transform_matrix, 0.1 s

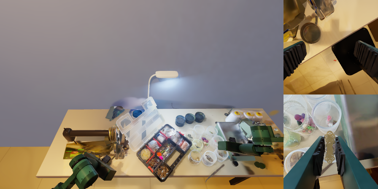R 403 -483 117, 42 -7 -91, -18 -98 0, 17. L 287 189 117, 22 -13 -97, -50 -86 0, 80. Base. Camera 58 -1 899, 71 1 -71, 1 -100 -1
right matrix: 0.892 -0.175 0.417 0.403 -0.160 -0.985 -0.071 -0.483 0.423 -0.004 -0.906 0.117; gripper: 0.017
left matrix: 0.836 -0.504 0.216 0.287 -0.488 -0.864 -0.128 0.189 0.252 0.002 -0.968 0.117; gripper: 0.080
base: 0.000 0.000 0.000

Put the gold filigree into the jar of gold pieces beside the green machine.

right matrix: 0.891 -0.176 0.418 0.402 -0.161 -0.984 -0.071 -0.483 0.424 -0.005 -0.906 0.113; gripper: 0.014
left matrix: 0.837 -0.503 0.217 0.287 -0.486 -0.864 -0.128 0.189 0.252 0.001 -0.968 0.117
